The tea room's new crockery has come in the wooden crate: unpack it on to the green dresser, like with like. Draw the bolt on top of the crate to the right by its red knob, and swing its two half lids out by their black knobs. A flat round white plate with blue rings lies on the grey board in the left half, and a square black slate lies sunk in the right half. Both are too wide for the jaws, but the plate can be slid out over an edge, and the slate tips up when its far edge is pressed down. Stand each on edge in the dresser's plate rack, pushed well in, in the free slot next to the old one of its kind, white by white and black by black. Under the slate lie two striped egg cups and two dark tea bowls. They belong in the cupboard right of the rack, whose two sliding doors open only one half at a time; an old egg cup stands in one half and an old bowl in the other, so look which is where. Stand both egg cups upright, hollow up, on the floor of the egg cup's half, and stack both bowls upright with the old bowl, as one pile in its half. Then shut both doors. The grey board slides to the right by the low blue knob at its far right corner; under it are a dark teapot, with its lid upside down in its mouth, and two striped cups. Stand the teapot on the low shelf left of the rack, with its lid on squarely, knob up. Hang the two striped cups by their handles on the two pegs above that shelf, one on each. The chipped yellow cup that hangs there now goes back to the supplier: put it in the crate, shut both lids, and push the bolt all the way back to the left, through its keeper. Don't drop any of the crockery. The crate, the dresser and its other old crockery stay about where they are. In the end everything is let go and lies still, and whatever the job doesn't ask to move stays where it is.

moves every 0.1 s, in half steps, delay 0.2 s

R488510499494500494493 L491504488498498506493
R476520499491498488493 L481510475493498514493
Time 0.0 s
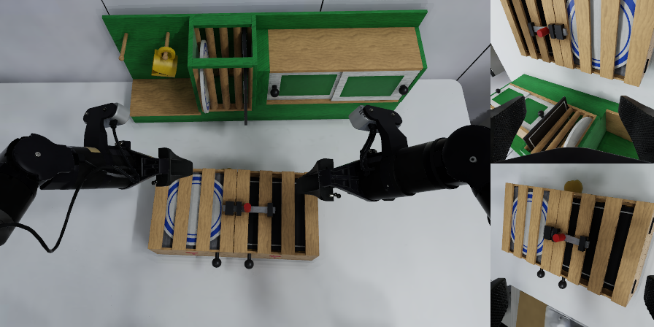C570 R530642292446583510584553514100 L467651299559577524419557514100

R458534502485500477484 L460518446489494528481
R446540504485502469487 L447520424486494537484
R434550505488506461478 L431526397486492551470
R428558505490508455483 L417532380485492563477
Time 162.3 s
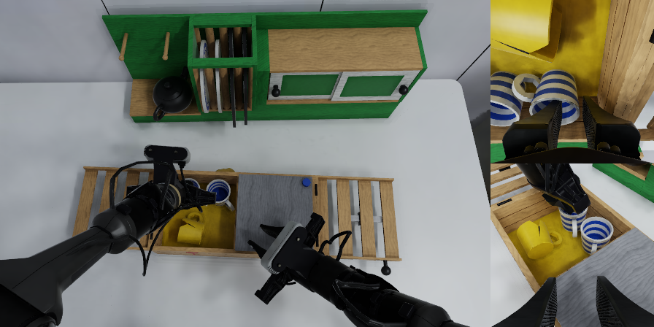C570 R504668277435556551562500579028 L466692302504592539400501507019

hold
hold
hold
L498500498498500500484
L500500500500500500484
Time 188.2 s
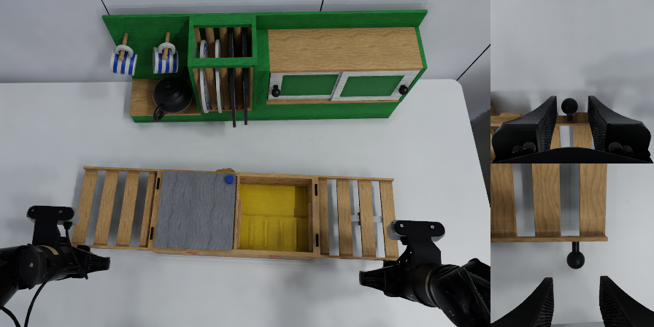C570 R566675262502599516600499495033 L421688267501599517400500503030

L504508498
L504508498
L504506498
L502504498496500498486
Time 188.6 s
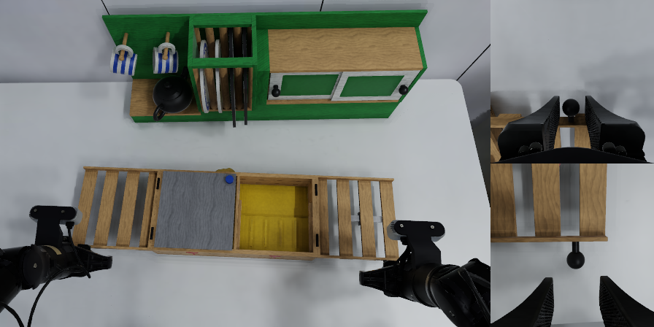C570 R566675262502599516600499495033 L422688267501598518400500503026

L500502498498500500486
L500502498498500500493
L500500500498500500495
L500500500498500500495
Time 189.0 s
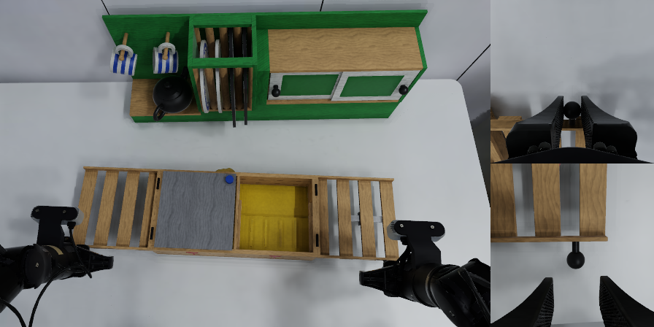C570 R566675262502599516600499495033 L422689267501599517400501503018

L500500500498500500495
L500500500500500500505
hold
L500488500
L502474500
L506438500
L512404501
L532380499
L550372498
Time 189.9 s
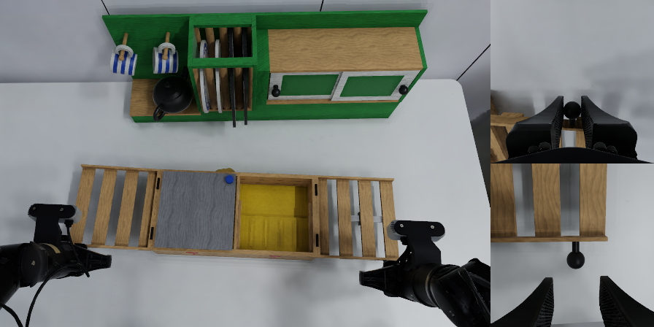C570 R566675262502599516600499495033 L422682267501599516400500503018

L576378497
L594388494504500496500
R500514504 L614410493
R500528506 L626428494
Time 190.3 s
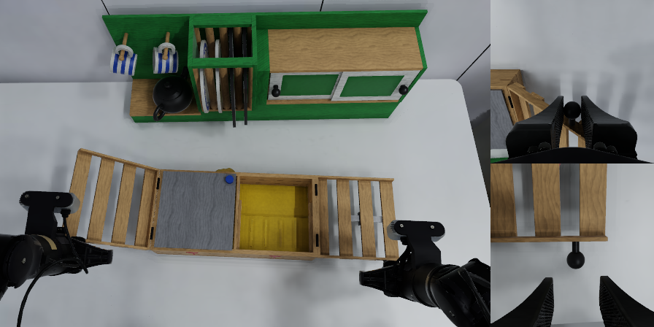C570 R566675262502599516600499495033 L432664267499599514400499503018

R499552512 L636454492
R499572514 L638476492
R499566514 L636504494
R501554512 L632524494
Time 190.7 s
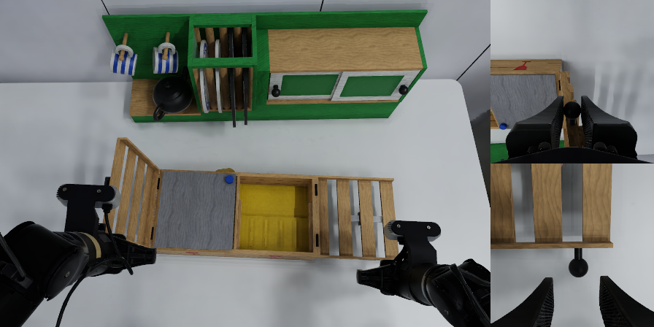C570 R565682263501599517600500496033 L454655266501599516400500503018

R502530510500498498494 L622550494
R502516504500500498494 L616568495500498496500
R502508500498500498482 L598590496
R504506498498500498485 L582604496
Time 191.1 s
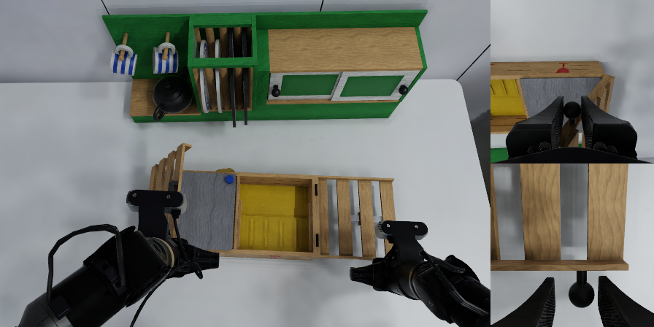C570 R565688265501598517600500496028 L474662265500599516400499503018

R500506498498500500492 L556604497
R498504498498500500495 L536598498
R498492498498500500495 L518572499
R498478498498500500495 L510552498
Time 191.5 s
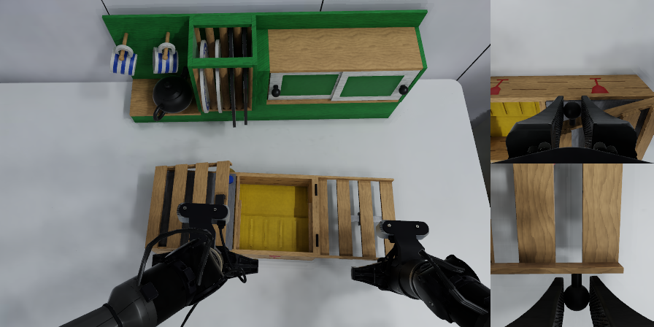C570 R566688265502599517600499496018 L485679265500599515400499503018

R494442500498500500505 L504528500
R488406499 L502512500
R468380501 L502504498502498496517
R448370500 L502504498502498496517
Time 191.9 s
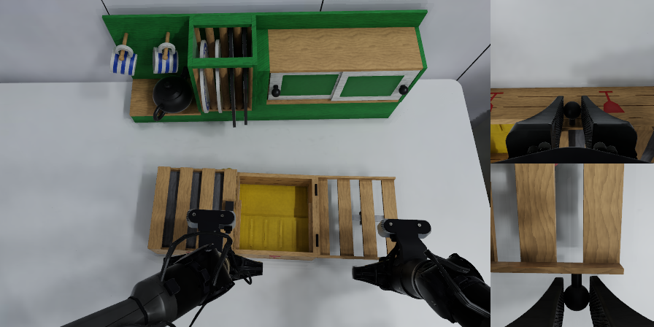C570 R566682265503599516600498496018 L486685265500599515400499503018

R424378499 L502504498502500496510
R404386500
R384408501502500506500 L502486500
R370426502500500506500 L500470500
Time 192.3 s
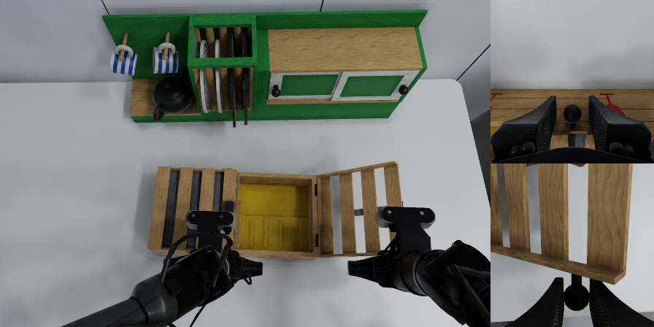C570 R556663265504599516600496496018 L486687264501599516400500502033

R362454502 L484440501
R358476503 L468414503
R362506504 L420414504
R368526502500502502500 L379426508
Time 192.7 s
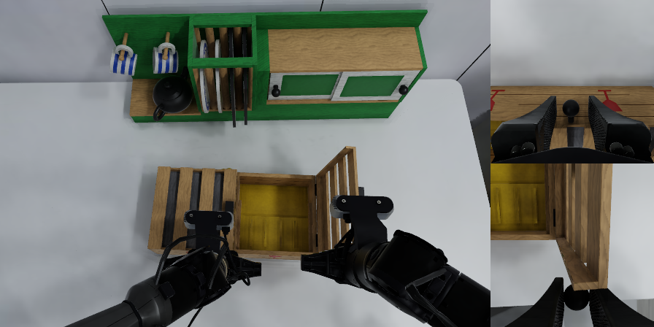C570 R534654266501599516600499496018 L485681264501599517400501504033

R380550502 L352442505
R386568503 L342450501498500504500
R404588504 L360456498
R420602504 L376460496
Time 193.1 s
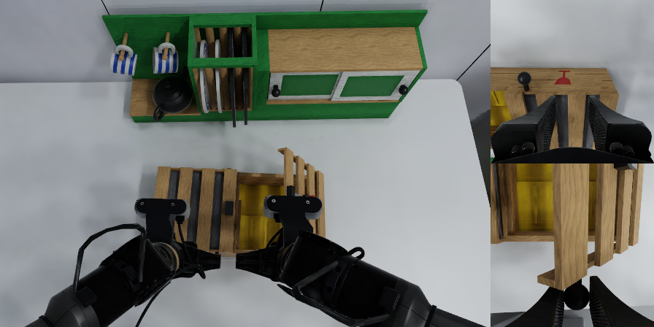C570 R513662266501599516600500496018 L463670267501598518400501502033

R446600502 L410468496
R466592502 L434476495
R480566501 L464484492
R490548502 L484490491
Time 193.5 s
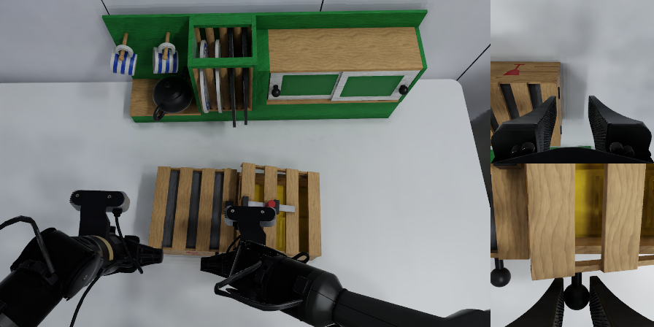C570 R502680267502599515600499496018 L446665267500598518400500502033

R494524500 L494494494
R496508500 L498494494
R496506500500500502517 L498494494
R496506500500500502517 L498494494
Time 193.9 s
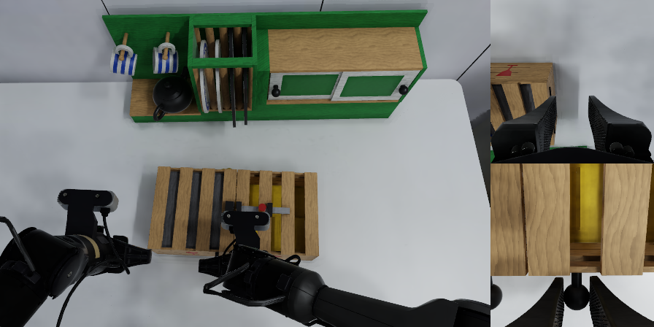C570 R502685267502599515600498496018 L444664267500599517400499503033

R498504500500500502510 L498496496
L500498496
hold
hold
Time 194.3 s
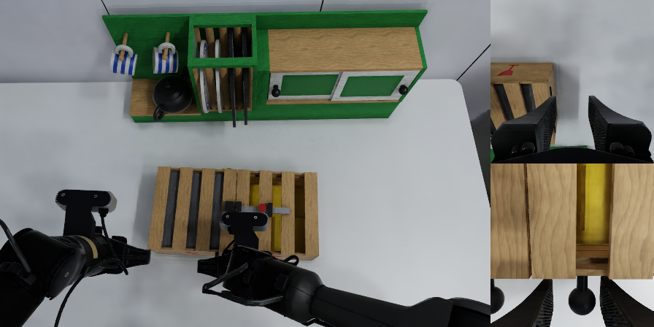C570 R501686267501599515600500497033 L444663267501599517400501503033

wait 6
R500488500
R500478500
R500450502
R502426504
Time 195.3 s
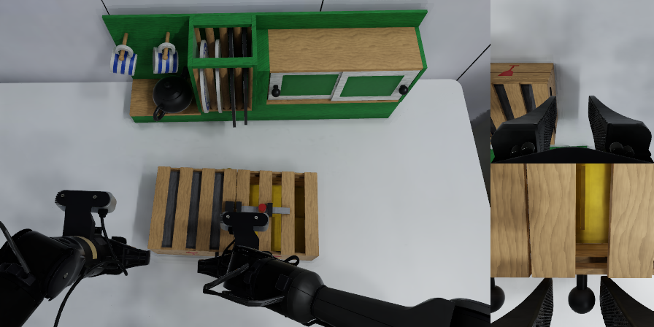C570 R501685267500599516600500496033 L444663267501599517400501503033

R505416528
R510420550500500498500
R516444577
R522464593498500498500
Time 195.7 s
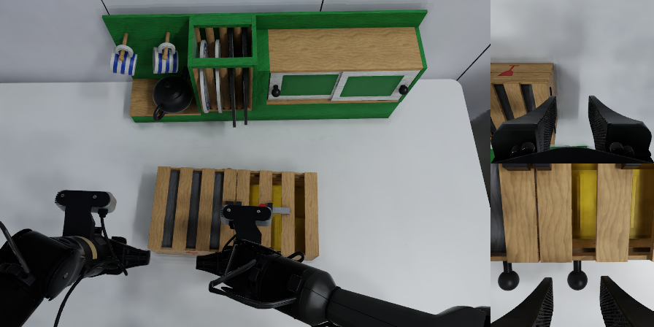C570 R501674269501599515600500495033 L444663267501599517400501503033

R523480599
R524490595
R517496573496496498500
R510498552498494500500
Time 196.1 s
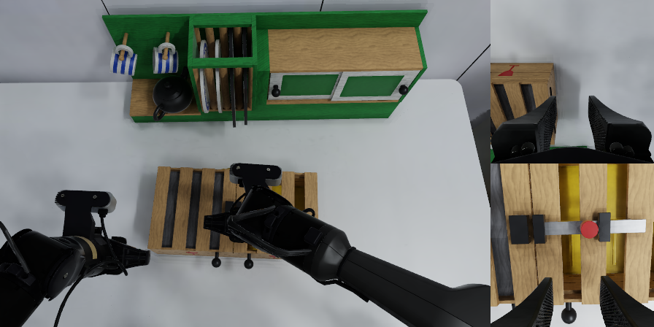C570 R505668285501599515600500493033 L444663267501599517400501503033

R503500528
R499500514
R496502506
R496502506
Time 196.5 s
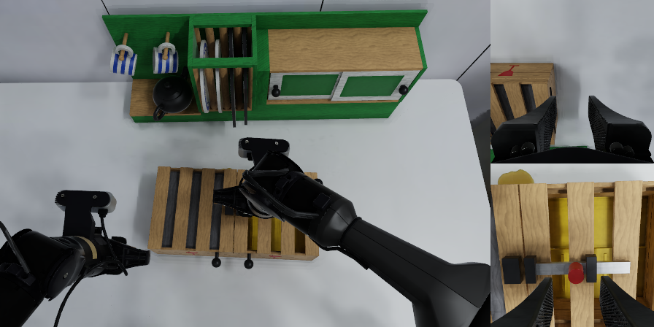C570 R508668291500599514600500494033 L444663267501599517400501503033

R494502504
R494502504
R496502504
hold
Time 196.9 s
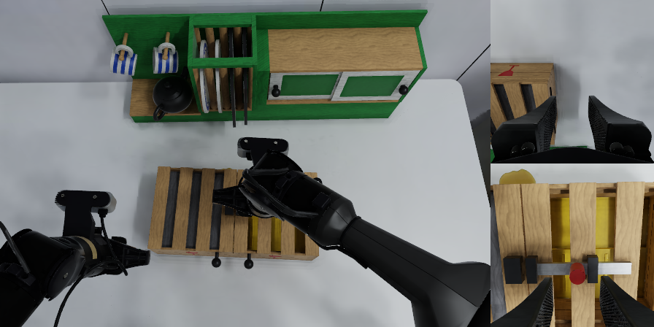C570 R507668291500599514600500495033 L444663267501599517400501503033

hold
hold
hold
R500514500
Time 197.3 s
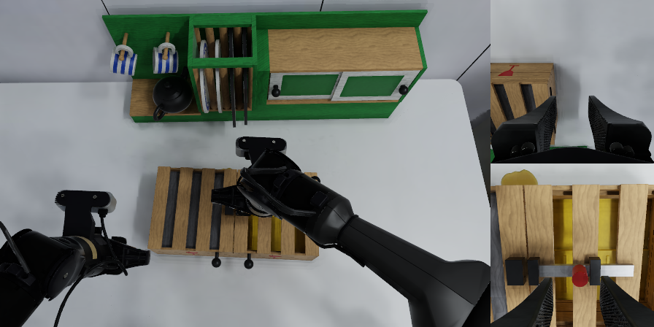C570 R507668292501599514600500496033 L444663267501599517400501503033

R500530500
R502542500
R504552500
R496538502
R488520503
R478508503
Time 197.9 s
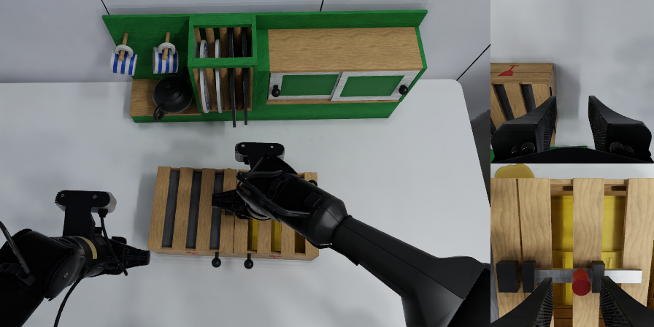C570 R506675291501599513600500497033 L444663267501599517400501503033

R466500504
R460498504
R456496502
R462496500
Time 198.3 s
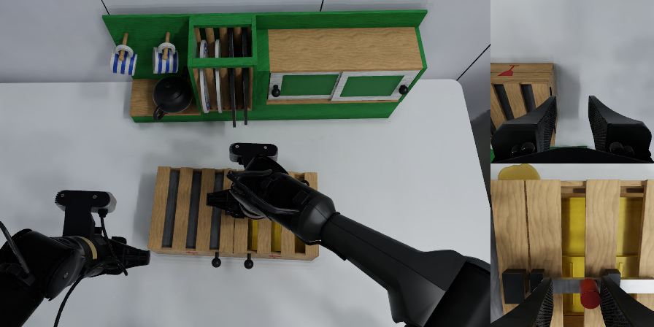C570 R503676292501599512600499496033 L444663267501599517400501503033

R466496500
R478498501
R488498499
R492498500
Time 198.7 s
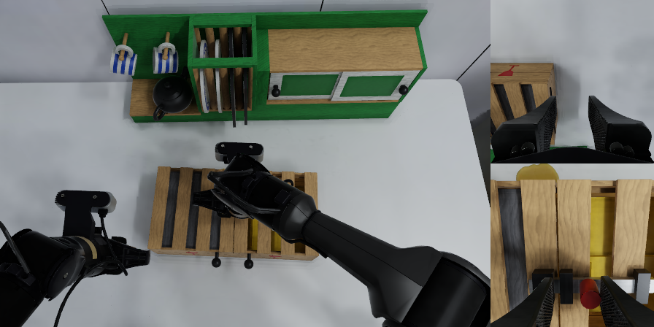C570 R498676292502599512600499496034 L444663267501599517400501503033

R492498500
R490496500
R490496500
R500482498
R506468494
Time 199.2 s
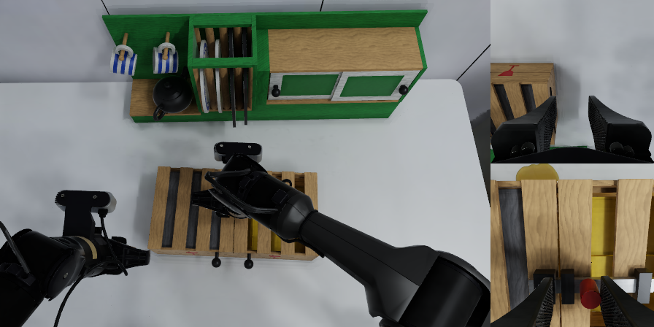C570 R498676292502599512600498495034 L444663267501599517400501503033

R525438483510500500500
R541410472520500501500
R545416470524500499500
R543438476520502497500
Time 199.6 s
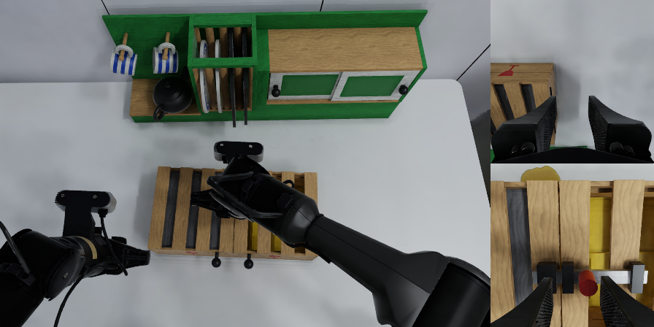C570 R499668290500598518600501496034 L444663267501599517400501503033

R533470487512502495500
R524490493504502494500
R520498497
R518500497
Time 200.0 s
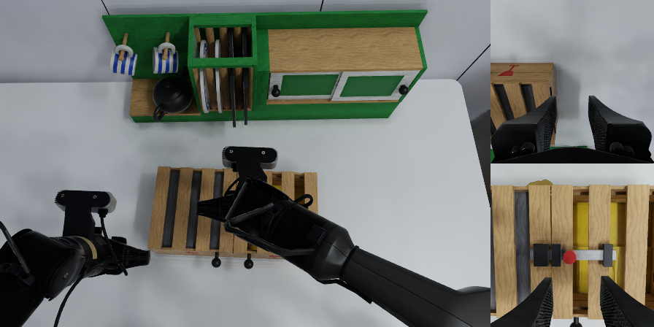C570 R502660288500596527600501496034 L444663267501599517400501503033

R516500497
R516500497
R514500499
R510500500
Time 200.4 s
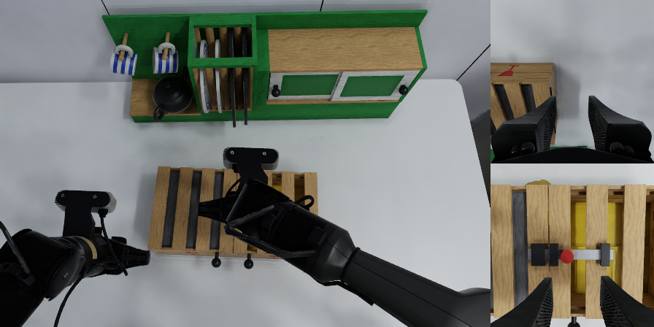C570 R503660287501596526600500496034 L444663267501599517400501503033

R506500502
hold
hold
hold
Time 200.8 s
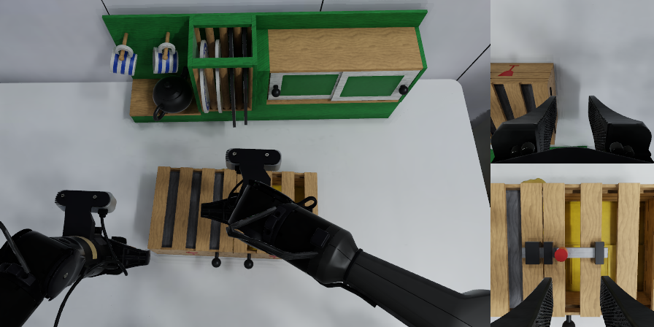C570 R504660287502596526600499496034 L444663267501599517400501503033

R499502514501496514500
R501504530501492528500
R500504552506488544500
R495502566512486555500
R498500586529486561500
R501498606547490564500
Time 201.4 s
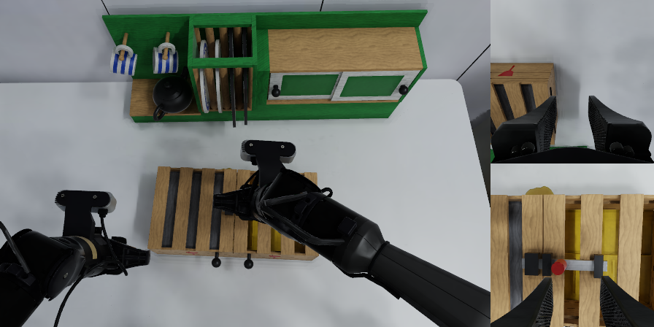C570 R507662293484595527599517500034 L444663267501599517400501503033

R506496620568496551500
R512492631582504536500
R501482608575506521505
R506488586562510503506
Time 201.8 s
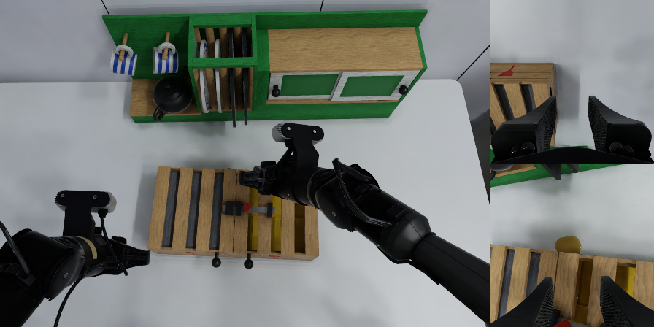C570 R509663310458575551590543512034 L444663267501599517400501503033

R511496557540512492500
R525504571549520482500
R526508581559528469500
R526506593572534457500
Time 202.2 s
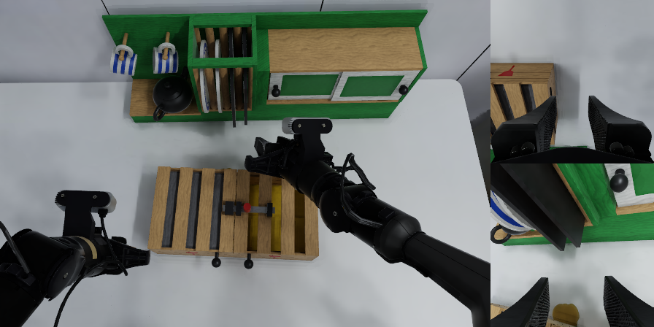C570 R510662321460557572590539520039 L444663267501599517400501503033

R528502593566538451500
R524492591558540453500
R516486583540530468495
R513488571523518481495
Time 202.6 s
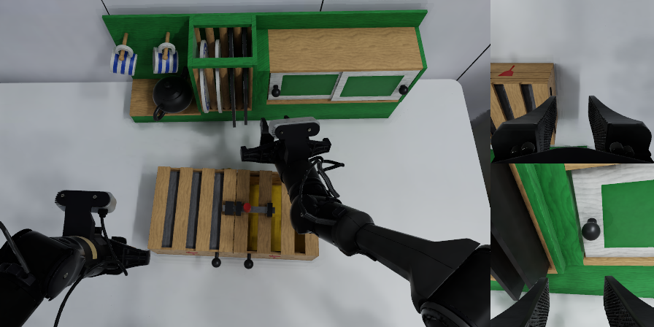C570 R514664335485534593599509513039 L444663267501599517400501503033

R507492558510510492493
R506494550506506496495
R506498534504504498500
R505502518
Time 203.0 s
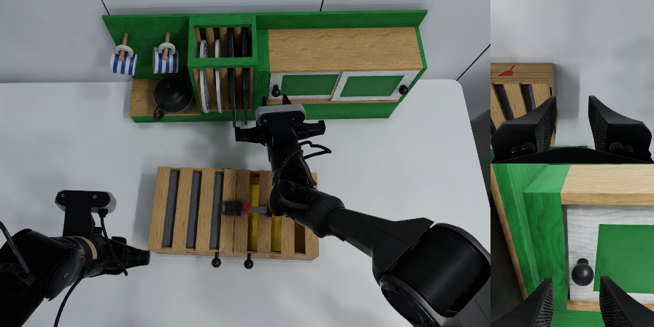C570 R513663344492526596600501508031 L444663267501599517400501503033

R496502510
R486500507
R480500505
R478500505
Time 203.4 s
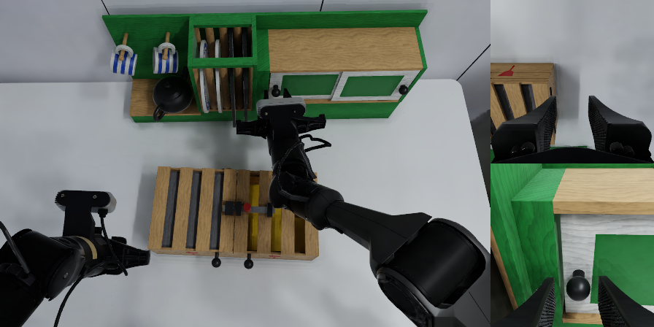C570 R514663346493526596600501507031 L444663267501599517400501503033

R482502503
R488502503
R492502502
R492500502
